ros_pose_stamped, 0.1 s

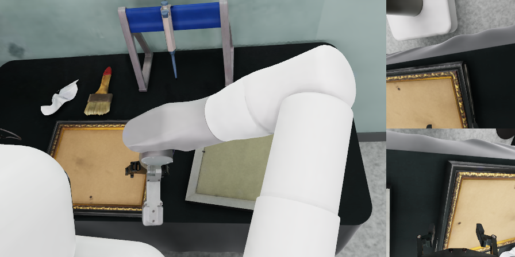R 340 54 80, 11 34 -93, -17 93 32, 69. L 336 366 80, 12 -34 -93, 16 94 -32, 68. Camera 11 -208 875, 50 17 -85, 9 -99 -14
right_pose: {position: {x: 0.3395, y: 0.0544, z: 0.0798}, orientation: {x: -0.074, y: 0.981, z: 0.167, w: 0.071}}
right_gripper: {position: 0.0694}
left_pose: {position: {x: 0.3365, y: 0.3665, z: 0.0801}, orientation: {x: 0.068, y: 0.981, z: -0.166, w: 0.073}}
left_gripper: {position: 0.0680}

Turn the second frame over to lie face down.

right_pose: {position: {x: 0.3399, y: 0.0586, z: 0.0754}, orientation: {x: -0.073, y: 0.984, z: 0.153, w: 0.052}}
right_gripper: {position: 0.0690}
left_pose: {position: {x: 0.3362, y: 0.3688, z: 0.0757}, orientation: {x: 0.062, y: 0.985, z: -0.153, w: 0.056}}
left_gripper: {position: 0.0694}
